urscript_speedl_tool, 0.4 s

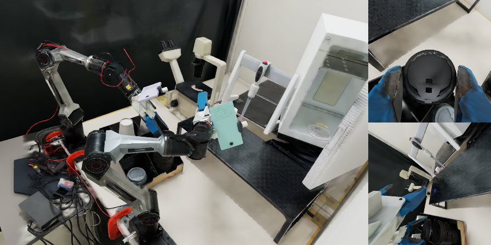R 157 513 778, 32 19 93, 40 86 -31, 97. L -3 653 779, 70 69 -19, -6 -20 -98, 83. Camera 847, 7 60 80, 99 -12 0

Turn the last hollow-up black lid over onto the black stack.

speedl(in_tool([0.000, 0.000, 0.000, 0.00, 0.00, 0.00]), a=5) # right
rq_move(78) # right
speedl(in_tool([-0.038, 0.005, 0.038, 0.04, -0.07, 0.31]), a=5) # left
rq_move(113) # left
